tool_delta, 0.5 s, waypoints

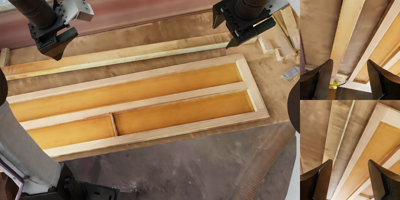R 159 458 396, 3 96 28, 43 24 -87, 65. L -309 442 376, 8 99 11, 42 7 -91, 62. Camera 572, -9 91 41, 100 10 0

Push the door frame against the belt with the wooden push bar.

R494471544499494524499 L489488546492491521500
